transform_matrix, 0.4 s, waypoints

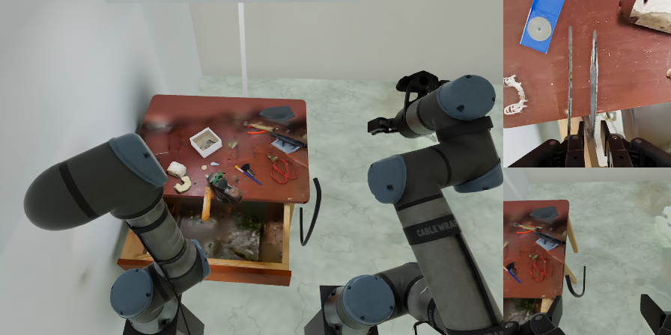R 374 -368 439, 50 0 -87, -2 -100 -2, 88. L 403 422 11, 0 0 -100, -21 -98 0, 22. Camera -171 -31 1068, 56 3 -83, 3 -100 -2
right matrix: 0.867 -0.025 0.498 0.374 -0.030 -1.000 0.004 -0.368 0.498 -0.018 -0.867 0.439; gripper: 0.088
left matrix: 0.979 -0.205 0.001 0.403 -0.205 -0.979 -0.001 0.422 0.001 0.001 -1.000 0.011; gripper: 0.022

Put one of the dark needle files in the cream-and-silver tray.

left matrix: 0.979 -0.203 0.000 0.403 -0.203 -0.979 -0.001 0.422 0.000 0.001 -1.000 0.010; gripper: 0.020
